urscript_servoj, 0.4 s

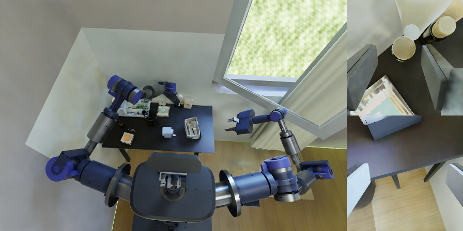R joints 111 -37 -90 -103 88 87 -40, 437 -332 164, 17 63 -76, 96 -26 0, 65. L joints -27 104 88 -65 157 27 30, 664 37 89, 31 -27 -91, -66 -76 0, 38. Camera -174 -6 1301, 50 3 -86, 7 -100 0
servoj([1.9294, -0.6462, -1.5733, -1.8030, 1.5382, 1.5101, -0.6995]) # right
rq_move(72) # right
servoj([-0.4633, 1.8083, 1.5358, -1.1402, 2.7321, 0.4758, 0.5154]) # left
rq_move(148) # left

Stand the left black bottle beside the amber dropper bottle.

servoj([-0.4350, 1.8365, 1.5749, -1.1064, 2.6698, 0.4888, 0.5421]) # left
rq_move(219) # left
